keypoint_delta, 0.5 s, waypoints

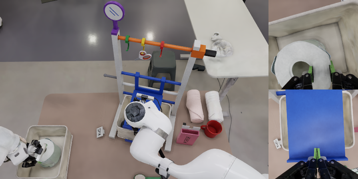R 28 941 425, 8 94 33, 97 0 -24, 0. L -498 1099 290, 25 97 -3, -12 0 -99, 35. Camera 1233, 0 84 55, 100 0 0

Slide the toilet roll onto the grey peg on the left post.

R500500500500500500500500500 L515364577540486521516494449
